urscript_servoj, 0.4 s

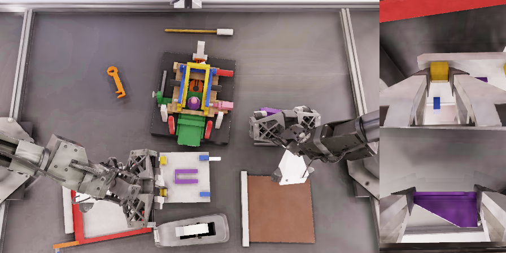R joints 3 3 52 -55 45 -49, 103 -192 37, 56 11 -82, -12 99 4, 56. L joints -14 7 35 18 24 151, -80 61 51, 1 -44 -90, 100 0 1, 16. Camera -161 14 798, 30 -2 -96, -1 -100 1
servoj([0.0496, 0.0529, 0.9106, -0.9638, 0.7920, -0.8614]) # right
rq_move(21) # right
servoj([-0.2524, 0.1205, 0.6156, 0.3101, 0.4140, 2.6373]) # left
rq_move(186) # left

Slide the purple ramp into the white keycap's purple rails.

servoj([0.0705, 0.0745, 0.9092, -1.0122, 0.8233, -0.8719]) # right
rq_move(74) # right
servoj([-0.2569, 0.1197, 0.6158, 0.3014, 0.4110, 2.6485]) # left
rq_move(250) # left
